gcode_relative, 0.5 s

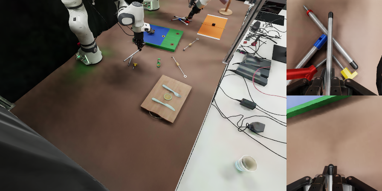R 311 -281 63, 0 1 -100, 98 -18 0, 12. L 457 445 18, -51 1 -86, -20 97 12, 12. Camera 880 -1118 845, -31 47 -83, 85 52 -2

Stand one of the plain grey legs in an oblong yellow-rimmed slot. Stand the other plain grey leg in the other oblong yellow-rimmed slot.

T1 G91 G1 X56.2 Y41.2 Z-22.5 A0.2 B0.1 C-41.3 S0.2
T2 G91 G1 X0.0 Y0.0 Z0.0 A0.0 B0.0 C0.0 S0.0
